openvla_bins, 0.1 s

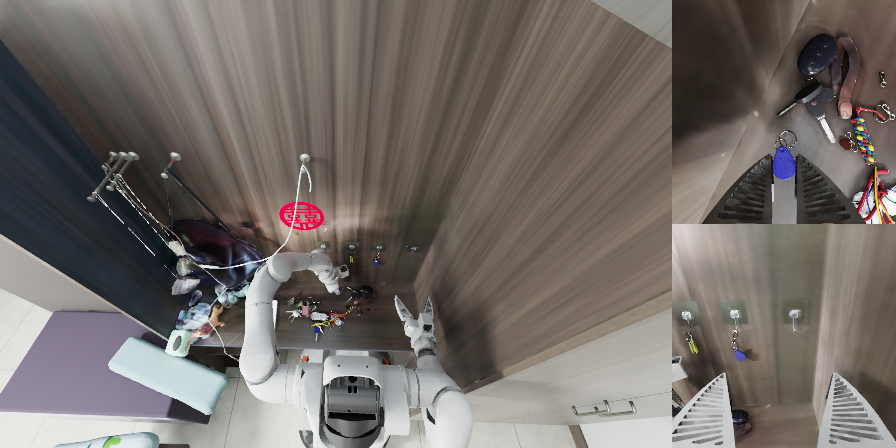R 310 306 1161, 3 -53 85, 100 4 -1, 119. L 5 350 1508, 19 53 83, 39 73 -55, 27. Camera 1446, -1 -62 -79

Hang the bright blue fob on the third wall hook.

128 128 128 128 128 128 252 128 127 127 129 128 128 28
